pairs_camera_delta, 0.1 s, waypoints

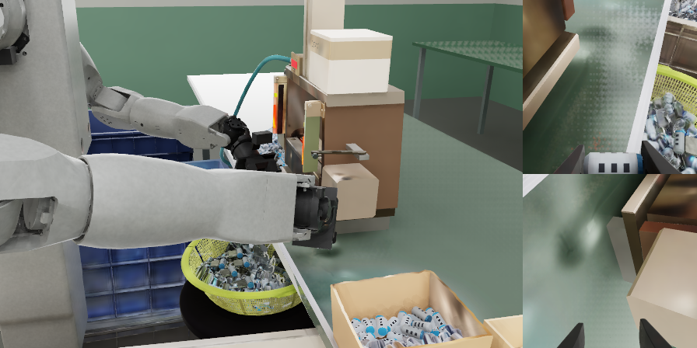R 109 88 938, 24 20 95, 13 -98 17, 32. L 20 39 1196, 44 68 -59, -87 15 -47, 32. Camera 527, 0 -93 -35

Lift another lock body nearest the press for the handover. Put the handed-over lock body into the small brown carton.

R: position x=-20 y=-10 z=+39 rotation rx=+3.8 ry=-3.7 rz=-2.9 grip=+1 | L: position x=+16 y=+3 z=-35 rotation rx=-0.1 ry=+7.6 rz=+1.9 grip=-32
